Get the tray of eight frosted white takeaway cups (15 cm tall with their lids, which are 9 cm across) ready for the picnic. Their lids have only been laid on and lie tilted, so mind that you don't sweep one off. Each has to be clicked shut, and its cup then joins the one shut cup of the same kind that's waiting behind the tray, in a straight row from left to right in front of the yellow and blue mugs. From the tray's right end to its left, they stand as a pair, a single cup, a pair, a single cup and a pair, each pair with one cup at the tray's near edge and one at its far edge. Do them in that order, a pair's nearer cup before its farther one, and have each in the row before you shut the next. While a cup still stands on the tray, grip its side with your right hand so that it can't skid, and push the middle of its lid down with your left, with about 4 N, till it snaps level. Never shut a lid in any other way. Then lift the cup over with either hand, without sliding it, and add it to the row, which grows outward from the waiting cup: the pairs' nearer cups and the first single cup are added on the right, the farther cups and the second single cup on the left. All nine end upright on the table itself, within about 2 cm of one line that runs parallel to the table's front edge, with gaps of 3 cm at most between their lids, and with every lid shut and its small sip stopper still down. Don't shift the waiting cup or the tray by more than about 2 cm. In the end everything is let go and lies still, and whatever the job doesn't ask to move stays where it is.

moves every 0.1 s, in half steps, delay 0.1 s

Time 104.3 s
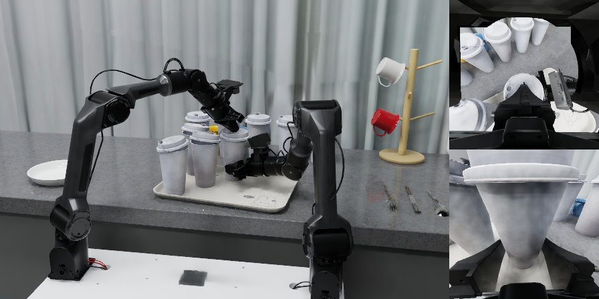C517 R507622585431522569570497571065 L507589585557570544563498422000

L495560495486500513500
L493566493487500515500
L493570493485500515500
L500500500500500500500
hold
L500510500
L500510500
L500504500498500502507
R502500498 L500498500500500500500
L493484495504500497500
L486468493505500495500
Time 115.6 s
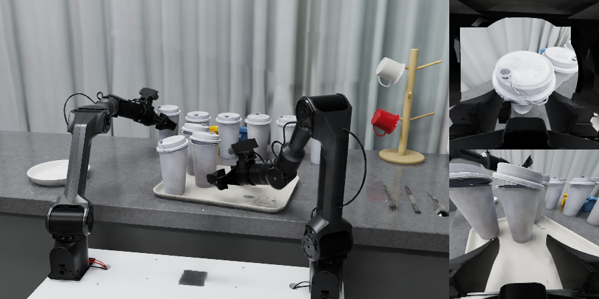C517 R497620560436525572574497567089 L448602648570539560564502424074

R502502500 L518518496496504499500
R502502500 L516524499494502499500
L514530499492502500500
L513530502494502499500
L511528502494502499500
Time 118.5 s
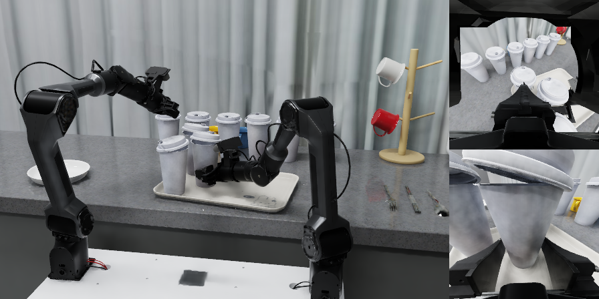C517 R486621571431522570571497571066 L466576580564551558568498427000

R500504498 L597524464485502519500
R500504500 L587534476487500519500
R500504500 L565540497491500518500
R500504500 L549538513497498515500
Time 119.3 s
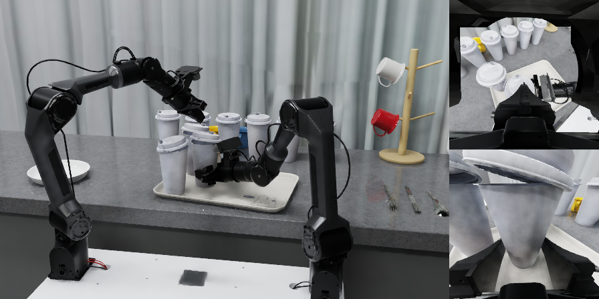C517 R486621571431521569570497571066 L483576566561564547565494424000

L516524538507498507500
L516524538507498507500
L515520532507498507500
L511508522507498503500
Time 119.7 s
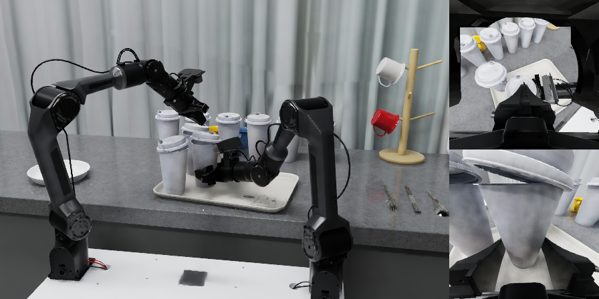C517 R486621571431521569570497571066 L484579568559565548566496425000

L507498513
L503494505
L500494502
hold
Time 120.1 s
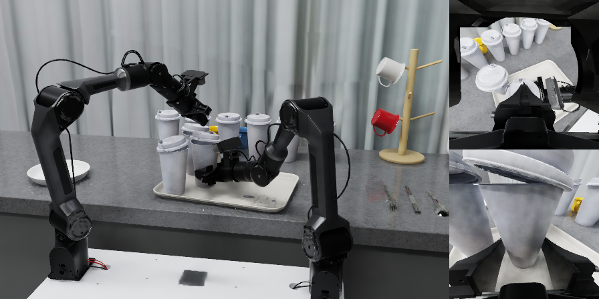C517 R486621571431521569570497571066 L485580570558565550566498425000

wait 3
L500506500
L500512502498500502500
L502518502497500505500
L500516502
L500520502495500505500
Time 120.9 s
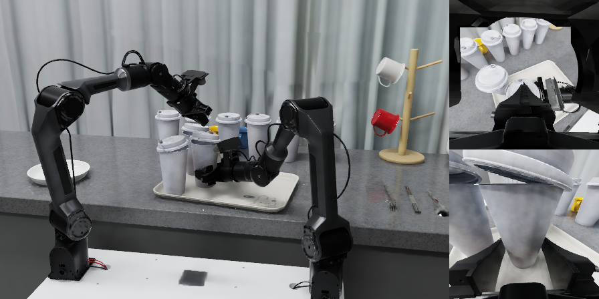C517 R486621571431521569570497571066 L485580571558565550566498425000

L500520500495500503500
L500522500495500505500
L498526498495500505500
L498528498493500505500
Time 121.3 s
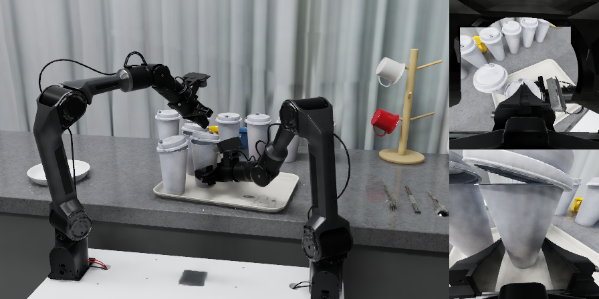C517 R486621571431521569570497571066 L485582571557566549566498425000

L497530496493500505500
L498530498493500505500
L497532496493500505500
L497526496495502505500
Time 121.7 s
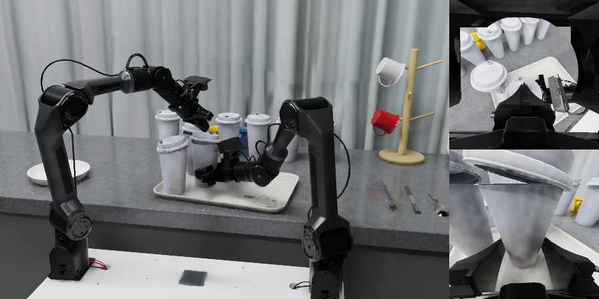C517 R486621571431521569570497571066 L485585571555568548566498425000

L497526496495502505500
L497524496495500505500
L497522496495500505500
L497524496495500503500
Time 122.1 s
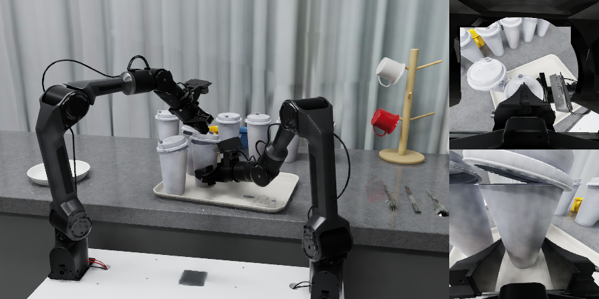C517 R486621571431521569570497571066 L485587571554570547566498425000

L497526495493500505500
L497524495495500505500
L495528495493500505500
L495534495493502507500
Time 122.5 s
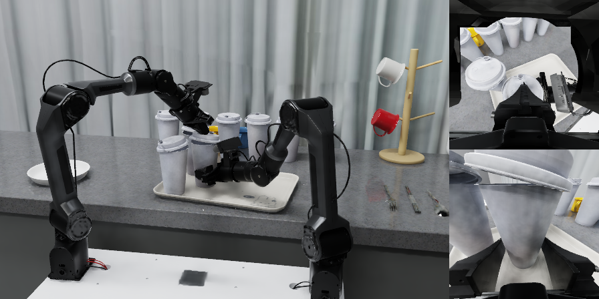C517 R486621571431521569570497571066 L485588571554570546566498425000

L495532495493502507500
L493538493491500508500
L493544493489500508500
L493542493489500508500
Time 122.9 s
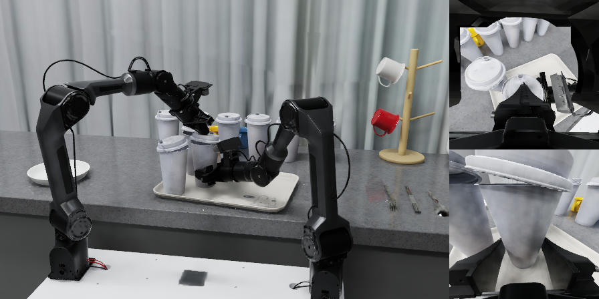C517 R486621571431521569570497571066 L486588571554570547566498425000

L492548491488502511500
L490554490486502513500
L492552489486502513500
L491558487486500513500
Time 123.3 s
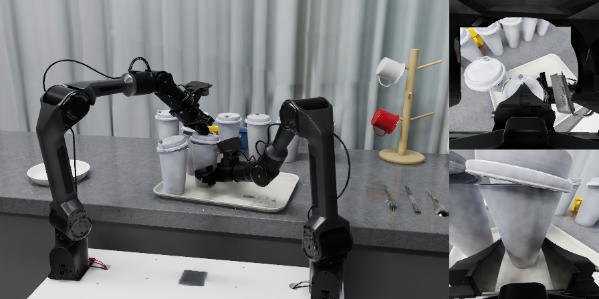C517 R486621571431521569570497571066 L486589572554570546566498425000

L489560488484500513500
L500500500500500500500
hold
L498506498
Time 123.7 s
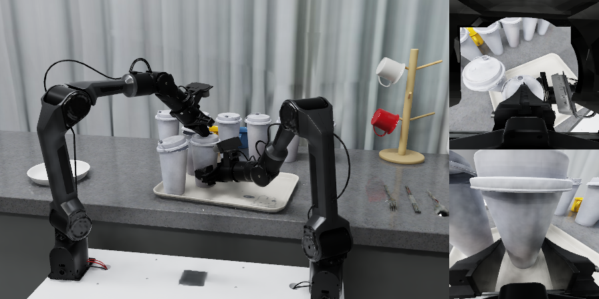C517 R486621571431521569570497571066 L486589572554570546566498425000

L498508498
R502500498 L498502498500500500507
R502502498 L498498500
R502500500 L493484495502504498500
L486472491505508497500
R502496498 L469456476509518494516
R502490498502500502500 L450440465510526490516
R502476498507500503500 L433442450508536490536
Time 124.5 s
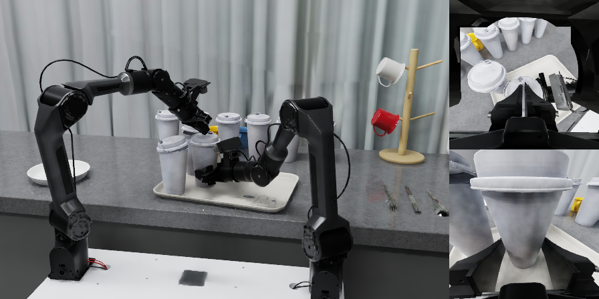C517 R486621571431521569570497571066 L483583571560566546561500421014

R502464498509500504500 L429452441504544491527
R502448498511498506500 L438468443502546491540
R502432498514496507500 L453478446502546489528
R505416497514488507500 L481494465501542485539
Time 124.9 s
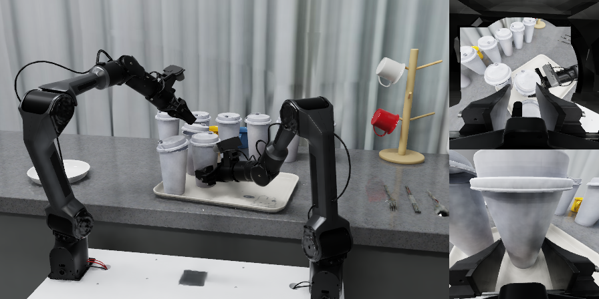C517 R486621570431522569570496571066 L471576566570561538546502411060

R510404498512482510500 L504504479502538479526
R520394500510472508500 L529514494501536473513
R524392497505464507500 L544522505500536467500
R525398495503462505500 L553528510496532468500
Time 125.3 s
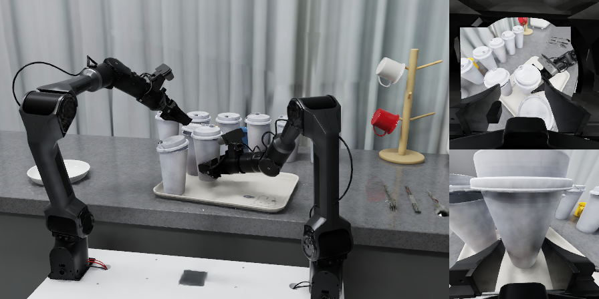C517 R489614570425524561562495578066 L470575566579553529531506405092

R522404487501462504500 L555524509496530468500
R516416487501470506500 L543514500493524473500
R512428489502480508500 L533504491491518477500
R505440495504490509500 L523496483490514482500
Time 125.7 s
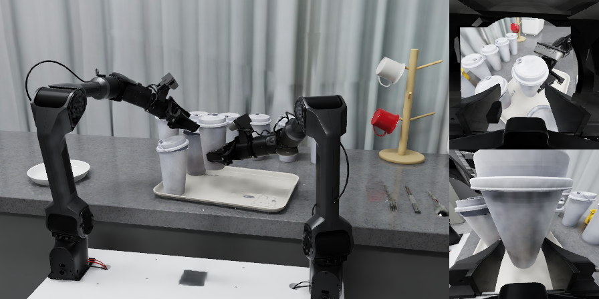C517 R493607569415527545546497589066 L475581571587545522521507402092

R502446502504498511500 L518492478489512484500
R501450506506502511500 L516490476489510484500
R502452508506504511500 L516490476489510486500
R502452508506504511500 L516490476489510486500
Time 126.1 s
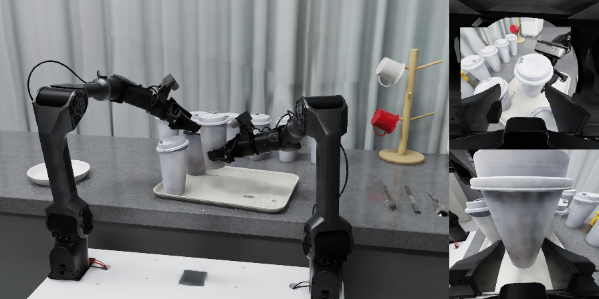C517 R494605568413528541542497591066 L476581571587544521520507402092

R502452510507504513500 L515490475489510486500
R502458508506504511500 L514492477489510486500
R501470506504504507500 L510494480492510489500
R501484504 L507494486495508493500
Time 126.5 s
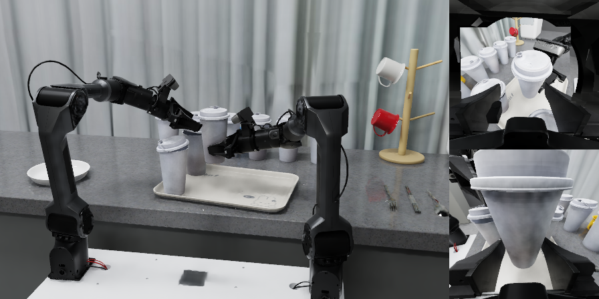C517 R494601569413524543543496590066 L477580570589541519519504402092

R500494502 L502496491
L501498496
hold
hold
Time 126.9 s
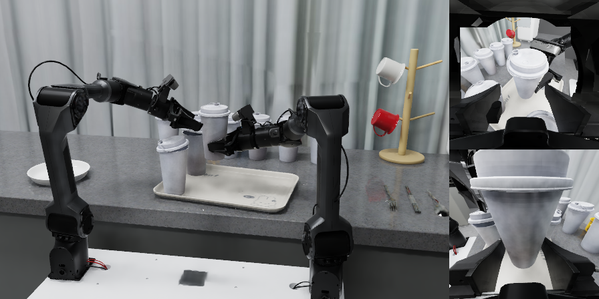C517 R493599569413522543544497590066 L478580569591539516516501401092

hold
L508502500498502500500
L516506499498504502500
L536508499498510502500
L553506500498516500500
L561506500500518500500
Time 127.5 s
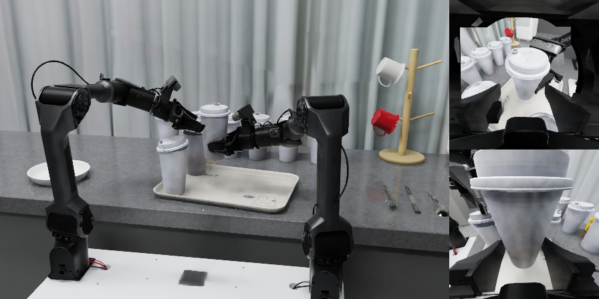C517 R493599569413522543544497590066 L482582569591540511512500401092

L559504500502516502500
L546498497502514500500
L536492497504510499500
L520490496504506499500
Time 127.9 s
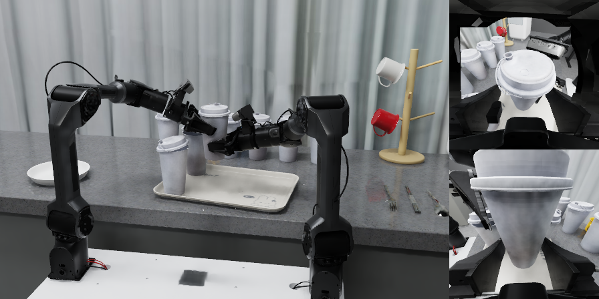C517 R493600569413522544544497590066 L489584570591540505506498400092

L513490493
L507492493502502500487
L506494491502502500487
L504494491502502500484
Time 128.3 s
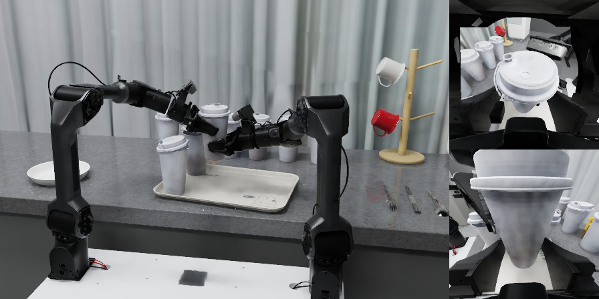C517 R494600569413523544544497590066 L490584570591540503504498400080

L504496491500502500490
L503496493500500500495
L503496493
L503496493
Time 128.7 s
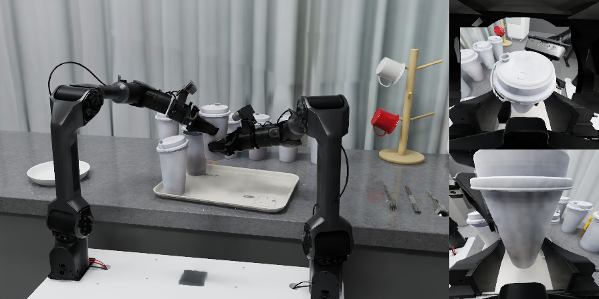C517 R494600569413523544545497589066 L490584570591540503504498400074

L503496493
L503496493502500502506
L503496495
L503496495
L503496495
L503498495
L501498496
L501498496
hold
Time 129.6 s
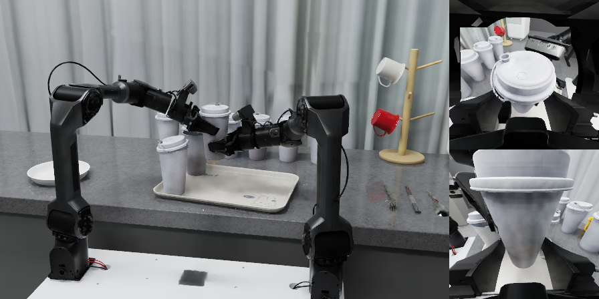C517 R494600569413522544544496590066 L490584570591541503504499400074

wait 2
L500500500
hold
R502500500500500500517
R504500497500500500517
R515494493502504500518
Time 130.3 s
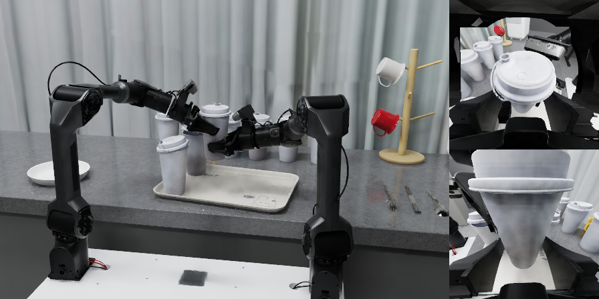C517 R494599569413522544544496590076 L491584569591541503504499400074

R524490487502506500508 L495500505
R541486482505514503500 L491494508500496500500
R553484479507520507500 L489490508500492500500
R546494474511530512500 L476468515500482500500
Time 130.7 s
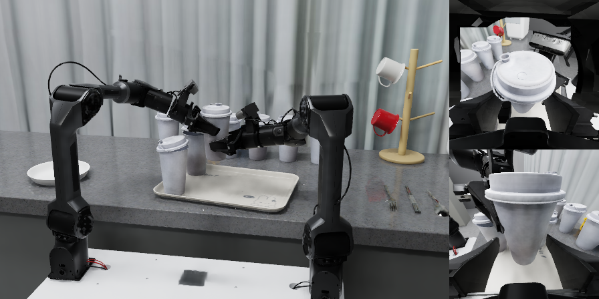C517 R497597566415521548548495588089 L491584569591541503504498400074

R536504474511536516500 L464448524502470502500
R502530469509536516500 L447418539502454502500
R471552465507532515500 L433394552504440501500
R434570456501524506500 L419382565504434499500
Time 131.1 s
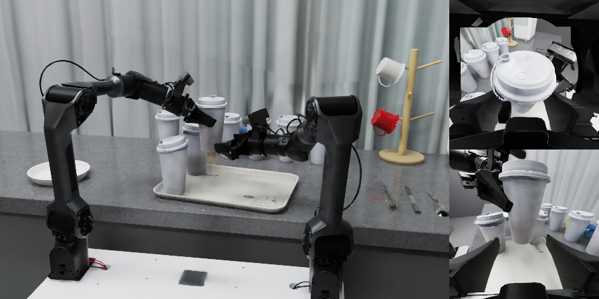C517 R500598560423510563562495578089 L487576569590542514517497401074

R413576450496518501500 L411382573506430499500
R402574446490514492500 L402404589506432499500
R398574447487512486500 L394422601508436500500
R415560454487514484500 L385450619510442500500
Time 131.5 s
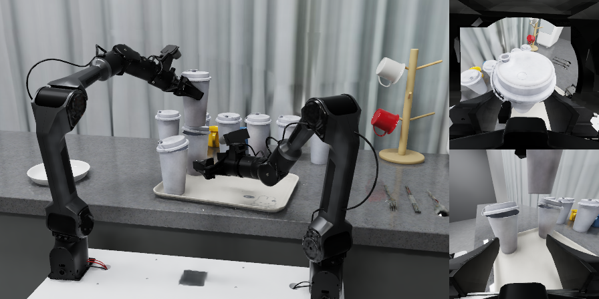C517 R485608551430512570571499571089 L475560577581544540546496411074

R431546461489516484500 L379470630510450500500
R451522477496512489500 L381500640508460500500
R465506489502506491500 L382520642509466502500
R475498497507498495500 L387536639511476504500
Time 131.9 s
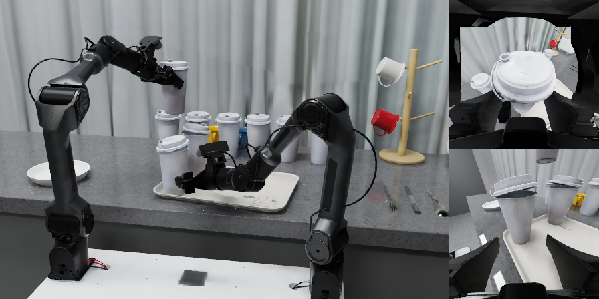C517 R477616543439525575578502562089 L459557593570544557564496423074

R477494498511494494500 L392544634513484504500
R477492496511492494500 L397550629513490504500
R477492496511490494500 L399556626511492504500
R479492498511490496500 L406560623511494504500
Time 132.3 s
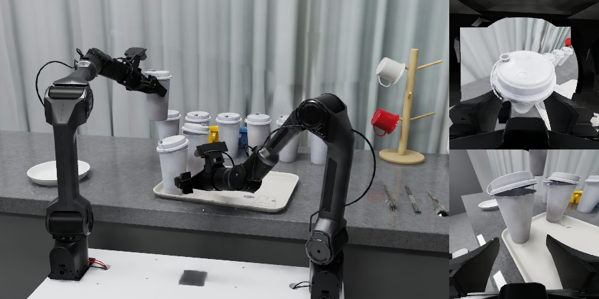C517 R477617543442526577580502560089 L444567612567544560568497427074

R479490498513490495500 L414564619511494504500
R481490498512490498500 L425568615513496504500
R487488498510492498500 L433572613513496504500
R492490500508496500500 L442572609513496504500
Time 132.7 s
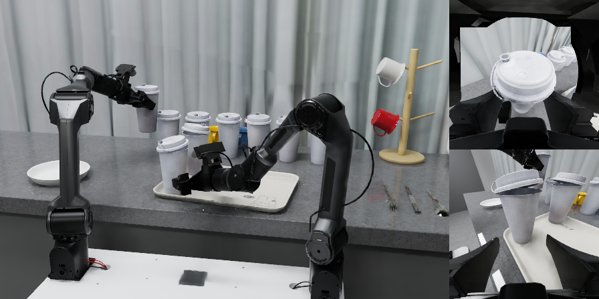C517 R475617543440526575578499563089 L432582631567544560568497426074

R496494501 L446570607511494504500
L453554591511494504500
L456536578513494504500
L464508556513494504500
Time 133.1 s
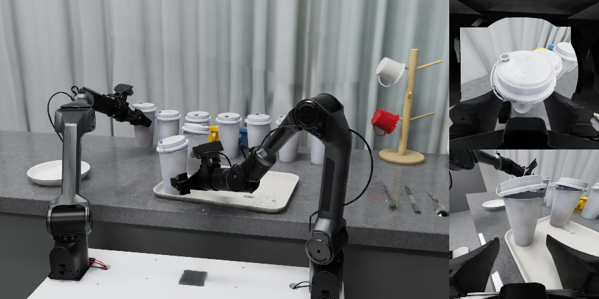C517 R474616543439523575577497564089 L426602648567544559567497426074

L471486538513494504500
L477468519513496502500
L481458508513496504500
L482458504511496504500
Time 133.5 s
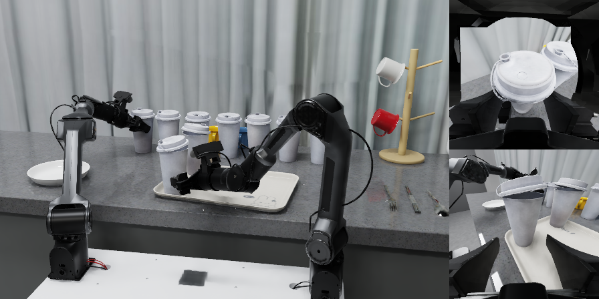C517 R474616543439523575577497564089 L424606652567543560567498426074

L482458504511494504500
L482458502511494504500
L482458502511494504500
L484462501509494502500
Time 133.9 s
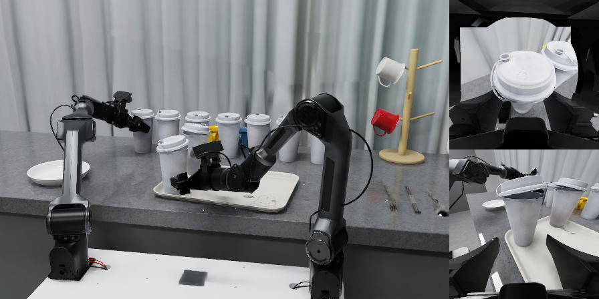C517 R474616543439523575577497564089 L424606652567543560567498426074

L488466502509496502500
L493476504507496503500
L496488503
L498494502
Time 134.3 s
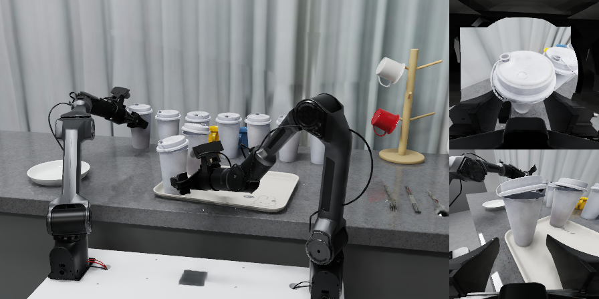C517 R474616543439523575577497564089 L422602653566542563569501427074

hold
L500504500
L500506500
L502506500
L502506500
L502504500
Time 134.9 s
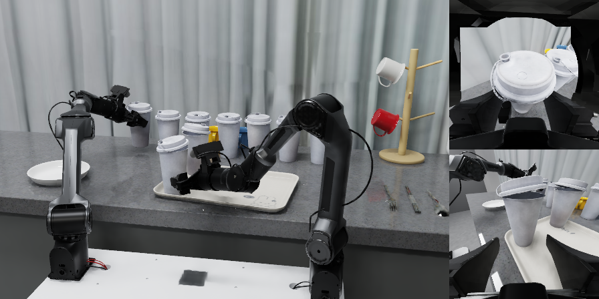C517 R474616543439523575577497564089 L422601653565541564569502428074

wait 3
L504504501
L506510501498502500500
L511516502496502499500
L515522501496504499500
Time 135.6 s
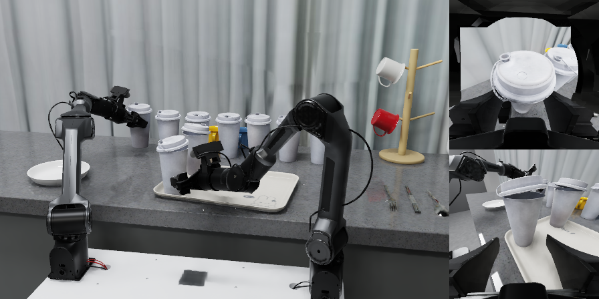C517 R474616543439523575577497564089 L422602653565542564569502428074

L513528504494502499500
L511534504493502497500
L509530504493502497500
L505528503494502499500
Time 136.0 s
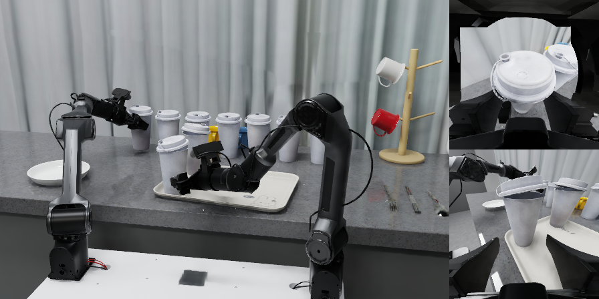C517 R474616543439523575577497564089 L423604653565543562569501427074

R493500505 L505520503
R488502513 L506512501
R475500529500502502500 L506508499498502498514
R464498542 L506508499497502496514
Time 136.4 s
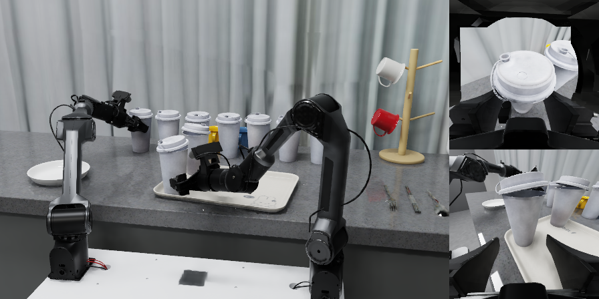C517 R473617545439524575577497563089 L422606653565544562569500428078

R459494549503504504500 L498502490495500497518
R458492547505504503500 L491498484495498497510
R465490542505502503500 L477488468493496497505
R473488538505502503500 L467472456493492497500
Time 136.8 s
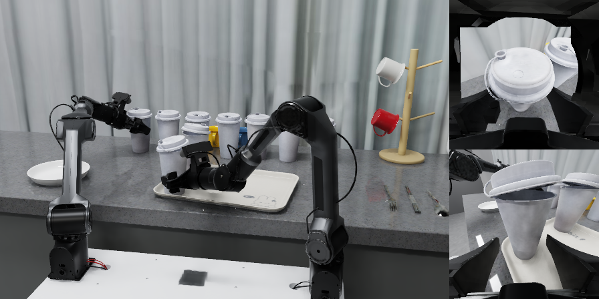C517 R466618551440523576578498562089 L423608652565545561569498428096

R485486527 L451460438496492499492
R491484514 L447460427496492499492
R495486505 L454468413496496501469
R498488502 L466476403495500503473
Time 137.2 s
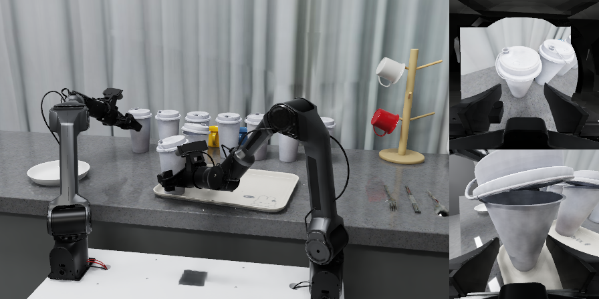C517 R464618555441522577579498561089 L415601640562548563573495432076

R500494500502500500474 L497480393495504503465
R502498500500500498474 L518484386495506503478
R502498500500500498486 L550482384495506503475
R502498500 L569482384494504501485
